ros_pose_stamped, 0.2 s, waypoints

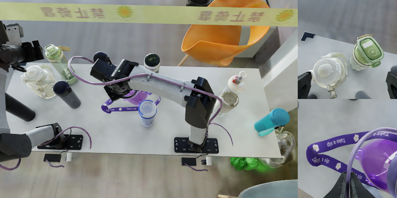R 187 38 205, 28 19 -94, 58 -81 1, 4. L 289 382 327, 67 16 -72, 24 -97 0, 89. Camera -177 -99 926, 42 1 -91, 3 -100 0
right_pose: {position: {x: 0.1865, y: 0.0376, z: 0.2046}, orientation: {x: -0.938, y: -0.303, z: -0.163, w: 0.049}}
right_gripper: {position: 0.0041}
left_pose: {position: {x: 0.2893, y: 0.3823, z: 0.3275}, orientation: {x: -0.921, y: -0.113, z: -0.370, w: 0.043}}
left_gripper: {position: 0.0894}

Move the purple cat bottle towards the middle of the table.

right_pose: {position: {x: 0.1762, y: 0.0773, z: 0.2162}, orientation: {x: -0.911, y: -0.368, z: -0.172, w: 0.069}}
right_gripper: {position: 0.0000}
left_pose: {position: {x: 0.2893, y: 0.3823, z: 0.3275}, orientation: {x: -0.921, y: -0.112, z: -0.370, w: 0.043}}
left_gripper: {position: 0.0896}
